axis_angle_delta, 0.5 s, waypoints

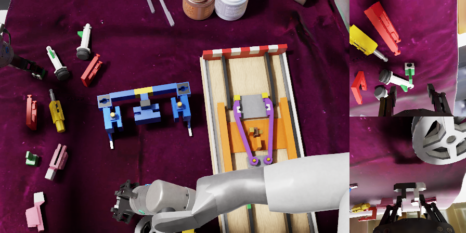R 263 148 72, 7 49 -87, -99 15 0, 30. L 573 399 88, 24 -6 -97, 26 97 0, 57. Camera 126 13 1113, 32 2 -95, 6 -100 0

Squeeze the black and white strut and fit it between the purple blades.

right position: 4.3 -5.8 1.0; rotation: -0.01 0.00 -1.00 14.0; gripper: 0.0
left position: 0.1 -0.1 0.1; gripper: 5.8
